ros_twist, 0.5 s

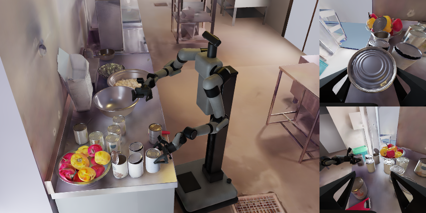R 468 -27 260, 54 83 -11, 82 -55 -15, 89. L 513 361 122, 92 -5 -38, -6 -100 0, 86. Camera 895 1488 1280, -29 -77 -56, -94 35 0

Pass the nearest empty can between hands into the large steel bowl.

right_twist: {linear: {x: 0.000, y: 0.000, z: 0.000}, angular: {x: 0.00, y: 0.00, z: 0.00}}
right_gripper: {position: 0.089}
left_twist: {linear: {x: -0.034, y: -0.119, z: 0.213}, angular: {x: -0.04, y: 0.06, z: -0.33}}
left_gripper: {position: 0.080}
